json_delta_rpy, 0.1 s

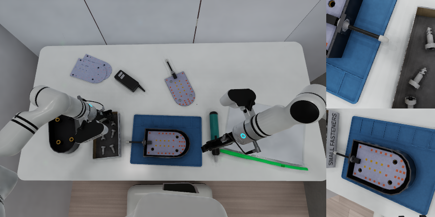R 232 -122 161, -18 46 -87, 24 -84 -49, 22. L 349 244 39, 8 -20 -98, -39 90 -22, 16. Camera 157 -2 852, 28 4 -96, 2 -100 -3

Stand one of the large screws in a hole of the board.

{"left": {"position": {"x": 0.1, "y": 0.1, "z": -1.1}, "grip": 0.24}}
